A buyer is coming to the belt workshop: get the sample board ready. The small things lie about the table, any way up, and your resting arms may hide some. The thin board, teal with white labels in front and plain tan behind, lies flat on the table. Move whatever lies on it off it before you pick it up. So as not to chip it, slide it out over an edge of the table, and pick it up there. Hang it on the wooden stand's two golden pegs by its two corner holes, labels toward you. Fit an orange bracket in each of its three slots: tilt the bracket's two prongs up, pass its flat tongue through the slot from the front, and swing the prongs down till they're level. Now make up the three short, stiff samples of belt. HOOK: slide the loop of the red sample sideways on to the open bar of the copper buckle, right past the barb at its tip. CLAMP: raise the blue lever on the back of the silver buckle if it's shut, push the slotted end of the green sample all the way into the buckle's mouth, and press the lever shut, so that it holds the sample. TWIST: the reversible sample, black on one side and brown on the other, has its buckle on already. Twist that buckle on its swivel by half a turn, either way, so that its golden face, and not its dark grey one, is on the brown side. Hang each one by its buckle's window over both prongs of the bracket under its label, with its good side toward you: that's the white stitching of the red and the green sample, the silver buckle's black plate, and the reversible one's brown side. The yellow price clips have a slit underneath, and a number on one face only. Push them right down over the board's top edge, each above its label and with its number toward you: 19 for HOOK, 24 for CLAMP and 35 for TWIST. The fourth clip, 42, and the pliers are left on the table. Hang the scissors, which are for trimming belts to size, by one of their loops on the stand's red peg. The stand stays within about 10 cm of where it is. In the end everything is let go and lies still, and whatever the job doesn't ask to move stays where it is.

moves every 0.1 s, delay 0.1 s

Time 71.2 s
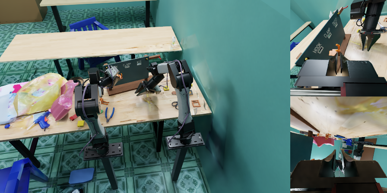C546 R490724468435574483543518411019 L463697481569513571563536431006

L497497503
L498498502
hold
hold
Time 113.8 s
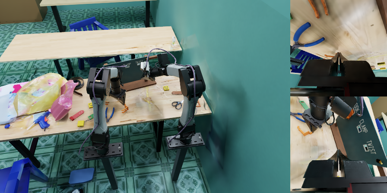C546 R494704482412543518496453588000 L466738459501600495550504586002

R502513431531494470500 L504462513510502497499
R518519445530496471500 L494464508510498493499
R527523456530497471500 L485464505511494490499
R528521468529498472500 L479456499512485485499
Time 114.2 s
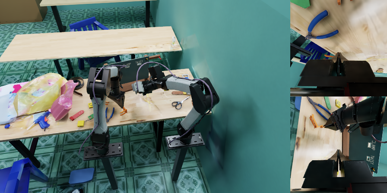C546 R491708457422558522471435570000 L464736449500598479550518585002

R526517475529498473500 L471448493512476482499
R516512480528496474514 L484446505514468481499
R509510482528494474512 L496451516513463481499
R494502494526494475526 L508467526509461481499
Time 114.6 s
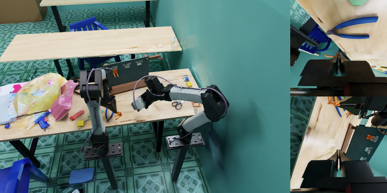C546 R494714445434568531449429548007 L456730435520592465529529591002

R483496505524495477516 L513478531505461482499
R470493515522497479527 L516482536503460483499
R458487518521496483517 L516485539501459483499
R462488513517497488518 L514485544500459484499
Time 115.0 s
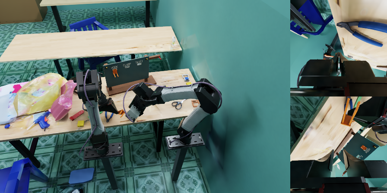C546 R485716442446576536428436528039 L460729431547579461499545589002

R471492509512498492509 L510484548500458486499
R487492507509501496505 L506485551500461488499
R496491507507502498500 L502486550499462489499
R501490506506502499500 L498489545504472493499
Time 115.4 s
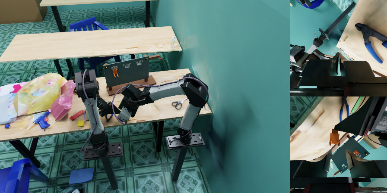C546 R475716442450577540422440519053 L465730433570562464476568570002

R502491506506502499500 L496491539509481497499
R502492505505502499500 L494489537516488500499
R502492505505502499500 L492488537520491502499
R501493504504501500500 L491487537522493503499
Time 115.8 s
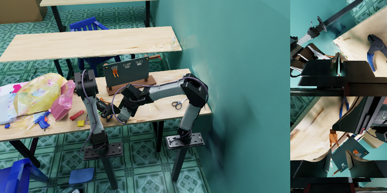C546 R475716443451577542422440518053 L467731434579552468470579554002

R501494502503501500500 L491487537523494503499
R501496501 L491487537524495503499
R500497500 L490487536524495503499
R500498500 L491488535524496504499
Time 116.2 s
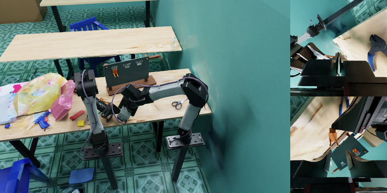C546 R476715444452576544422440517053 L467731435580552469469579553002

R500498500 L492489531522497504499
R499498500 L494491524519499504499
R499498500 L496495516514499503499
R499498500 L497499509509500502499
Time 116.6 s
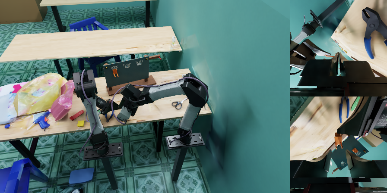C546 R476715444452576545422440517053 L465728441580557479466570562002

R499498499 L498501505505500502499
R499498500 L499502502
R499498500
hold
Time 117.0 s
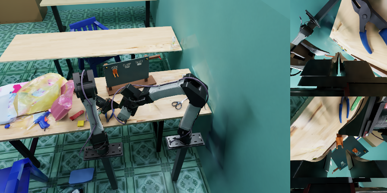C546 R476715444452576545422440517053 L464728444579560483464566566002

L500500498
L500500498
L500500498
L500501498
L500501498
L500501498
L500501498
L500500498
L500500498
L500500498
R492499505502500503500 L500500498
R484498510503500505500 L500500498
R483507513503500503500 L500500498
R483517516502500501500 L500500498
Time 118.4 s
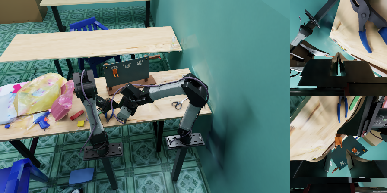C546 R474713445450574545423438517053 L464728444578560484464565567002

R489525512501500497500 L500500498
R494524509500500496500 L500500498
R496515508 L501500498
R496510508
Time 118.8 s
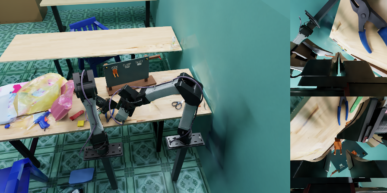C546 R471718446452575545421440515053 L464728444578560484464565567002

R497509508
R497509508
R498509508
R498509507
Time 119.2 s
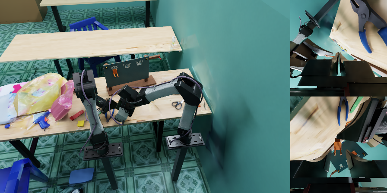C546 R471718446452575545421440515053 L464728444578560484464565566002

R498507506
R498504503
R499501502
hold
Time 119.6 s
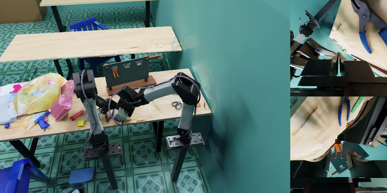C546 R470720448452575546421440516053 L464728443578560483464566566002

hold
hold
hold
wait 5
R501501499500500500460
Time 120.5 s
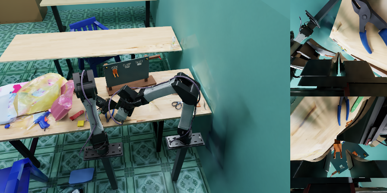C546 R470720448452575546422440515053 L464728443578560483464566566002

R501501499500500500460
R501501499500500500474
R500501499500500500483
R500501499500500500483
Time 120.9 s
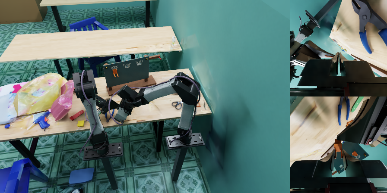C546 R470720448452575546421440516027 L464728443578560483464566566002

R500501499500500500483
hold
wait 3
R501502498499500499526
R503503498499500499526
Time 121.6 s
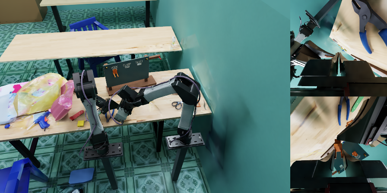C546 R470720448452575546421440516029 L464728443578560483464566566002

R509500493498500497521
R515497488497500495500
R517488485497500497500
R517480483497500499500
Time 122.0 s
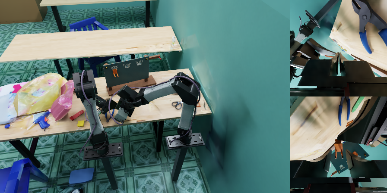C546 R471720448453576546421441516052 L464728443578560483464566566002

R514479484
R511486488498500500500
R510495491
R509498492498500498500
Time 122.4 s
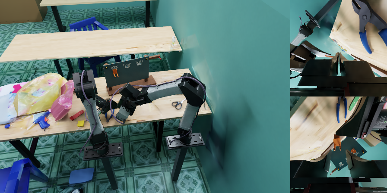C546 R473715446451574546422439515052 L464728443578560483464566566002

R509498493
R508498493
R508498493
R507498493
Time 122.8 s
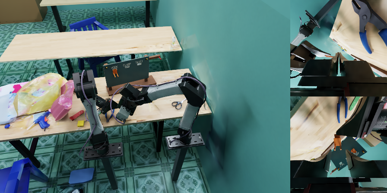C546 R474714445451575545422440515052 L464728443578560483464566566002

R506501495
R504503497
R503503499
hold
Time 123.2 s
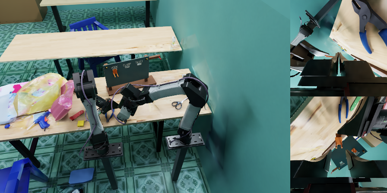C546 R475714444452576545421441516052 L464728443578560483464566566002

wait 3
R494506505502499497500
R490512509503497495500
R487518513503498495500
R483520517502498497500
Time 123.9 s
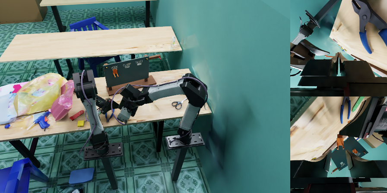C546 R475717444455578544419444516052 L464728443578560483464566566002

R483509516503499501500
R485500513503499502500
R488495512503500503500
R489494512503500503500
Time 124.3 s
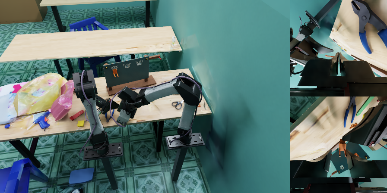C546 R474722444457579543417446515052 L464728443578560483463566566002

R489494512503500503500
R489494512503500503500
R490495510503500503500
R492495507502499502500
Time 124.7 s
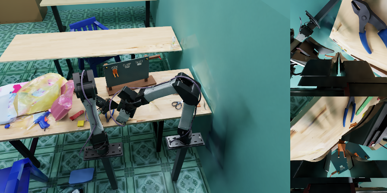C546 R473721446456578544417446515052 L464728443578560483463566566002

R495496504
R498498502
hold
R501502499
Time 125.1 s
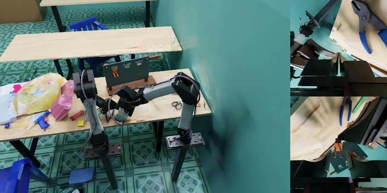C546 R471720447454577545418444513052 L464728443578560483463566566002

R501502499
R501502499
R501502499
R501502499
R501502499
R501502499
R501502499
hold
R501501499500500500460
R501501499500500500460
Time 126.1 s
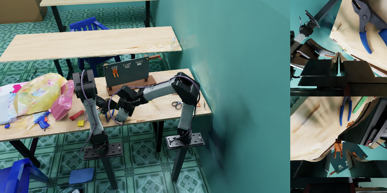C546 R471720447454577545418444513045 L464728443578560483464566566002

R501501499500500500473
R501501499500500500488
R501501499500500500488
R501501499500500500488
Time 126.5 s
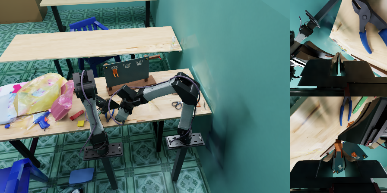C546 R471720447454577545418444513022 L464728443578560483464566566002

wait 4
L500499497499501499514
L500498493498502499514
L492492497500504500511
L484487501503505501500
R499498500 L476486506504504503500
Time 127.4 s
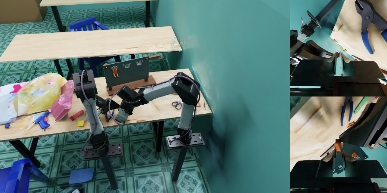C546 R471721447455577545418444513022 L464727443579559483465566566015

L472488507503504505500
R500500499498502501490 L479497499501505506500
R502502498496504502490 L486504494499507506500
R510504504489516506490 L489505495509514512500
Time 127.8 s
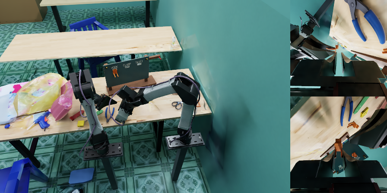C546 R471721447455577545418444514022 L457722446577562486464561571015

R517505511482527510490 L486502500519520519500
R525499527475540516490 L475495516533528530500
R528491540472549521490 L465489531544534539500
R529486545471554526490 L458494541544537542500
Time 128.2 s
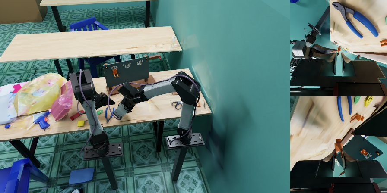C546 R475720453457578545432439541023 L454720446564575486468543585015

R531487542470556528490 L453503541538536544500
R532489536469556529490 L450512545530534543500
R533488534469556530490 L448514550526533544500
R533486531470555532490 L450511554523529541506
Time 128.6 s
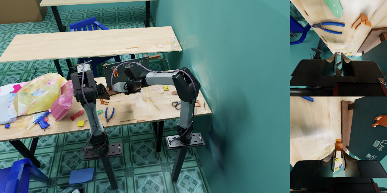C546 R484713471460577549486442580023 L444719455531595499492504600015

R534484529471555533490 L453513553518525537506
R535481530473553533490 L459521543510520531520
R536479531476551532490 L464526535505517526517
R531480527482540526490 L472532527501512519527
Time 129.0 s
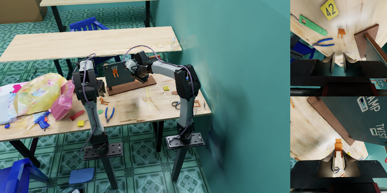C546 R496705486463576553549467581023 L435721464506600507517493598032

R525483521487530520490 L477535522498509514517
R512492508490517513490 L482533520498505511519
R503498501492509508490 L485528519499504509509
R498502496493504504490 L487518520502503509505
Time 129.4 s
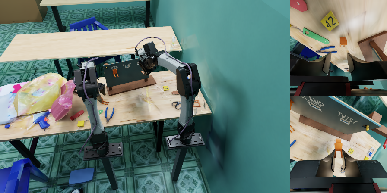C546 R504699494465574558575486564023 L432730464500600498524502597059

R498502497495502503490 L487511521505503509500
R495495508498501502490 L488508521506503509500
R492490519500501503490 L488507521506502508500
R493491518 L488507520505502508500
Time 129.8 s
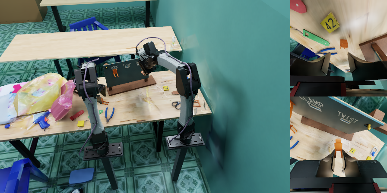C546 R503699495464574556576489563022 L432732464500600496525504597062

R498496509 L489507520505502508500
L490507518505502507500
L492505513504501505500
L494503508503501503500
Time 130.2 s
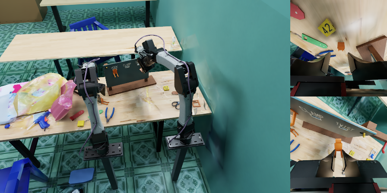C546 R501698498463573557577489563023 L430733468495600499526502596062

R502500501 L497501504
L499500502
hold
hold
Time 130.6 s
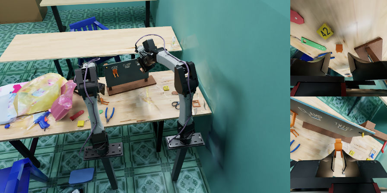C546 R502698498463573557577490563023 L428734469492600502527501596062

hold
hold
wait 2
R499499500500500499490
R498499500499501498490
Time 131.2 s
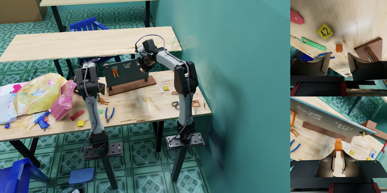C546 R502698498463574556577490563023 L428734469492600502527501596062

R498498505
R498497509
R498497512
R498497513
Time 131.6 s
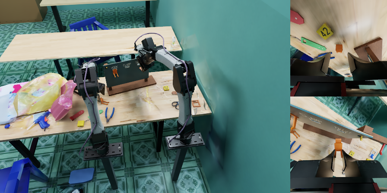C546 R500696501463574556577491563023 L428734469492600502527501596062

R499498510500501499490
R501499507
R502501503
R502501502
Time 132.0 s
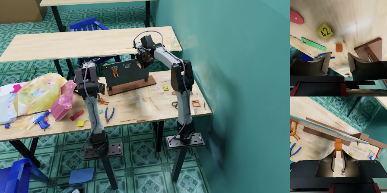C546 R499695504464574557578491562023 L428734469492600502527501596062

R502502500
R502502500
R502501500
R502502500
R502501500
R502501500
R502501501
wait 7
R500500502
R500499503
R499498505
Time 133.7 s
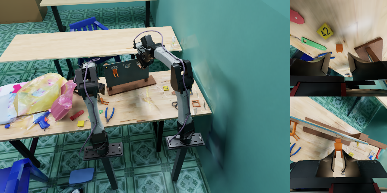C546 R499696504464575556578491562023 L428734469492600501527501596062

R499496506
R500496506
R501496506501502500490
R499497504500506502490
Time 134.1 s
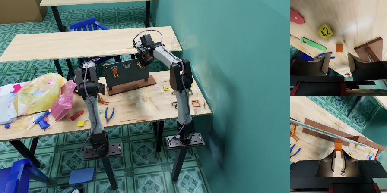C546 R499695506464574556578491562023 L428734469492600501527501596062

R497497503499509503490
R494496503499511504490
R491496503500511503490
R494496503501509502490
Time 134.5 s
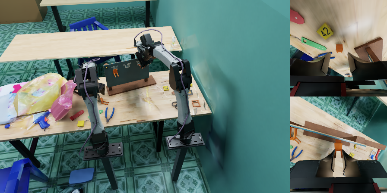C546 R499695507466575557582494557023 L428734469492600501527501596062

R496496503502506501490
R497496502502504500490
R497496502502503500490
R497496502502502500490
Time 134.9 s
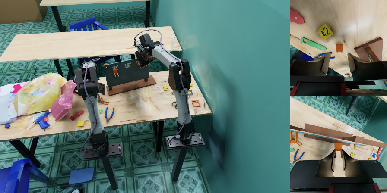C546 R498695508468575558585495553023 L428734469492600501527501596062

R496496502
R497496502
R497497502
R497497501
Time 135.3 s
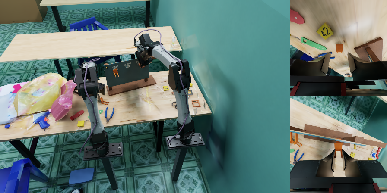C546 R498695508469575559585494552023 L428734469492600501527501596062

R497498501
R498498501
R498498501
R498498501
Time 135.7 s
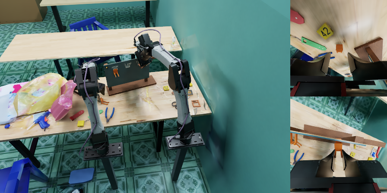C546 R498694508470574560586493551023 L428734469492600501527501596062

R498498501
R498498501
R498498501
R498498501
R498498501
R498498501
R498498501
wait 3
R499499500499505502490
R498500500499511504490
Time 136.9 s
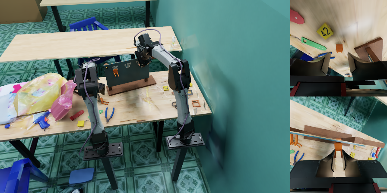C546 R498694508470574561586493551023 L428734469492600501527501596062

R497501499498514504490
R497501500498515504490
R496500500498513504490
R496500500498511503490
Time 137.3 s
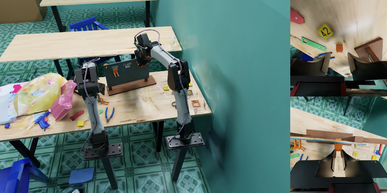C546 R496694508473573563591498541023 L428734469492600501527501596062

R498500503499508502490
R499499508501506501490
R497493510506503503490
R494487512510502505490
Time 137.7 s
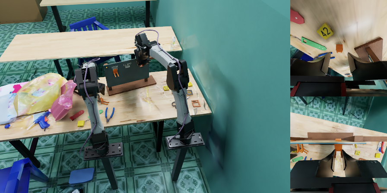C546 R496693509476573564594500535023 L428734469492600501527501596062

R493486513514502506490
R493483514517502507490
R494479513520501508490
R494478513522501508490
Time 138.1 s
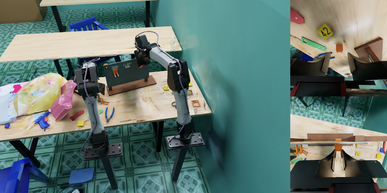C546 R495695509476570567594500534023 L428734469492600501527501596062

R495478513525500508490
R495477512526499507490
R496477511527499508490
R496477510526499508490
